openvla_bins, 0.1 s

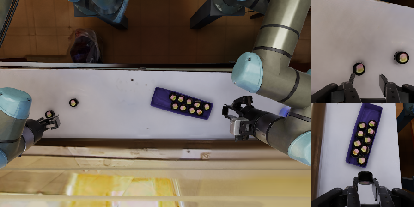R 246 27 760, -25 -21 95, 1 -98 -21, 28. L -378 59 828, 2 -21 98, 98 -17 -6, 48. Camera 848, -1 21 -98

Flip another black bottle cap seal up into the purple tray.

128 128 128 128 128 128 1 128 128 128 128 128 128 141
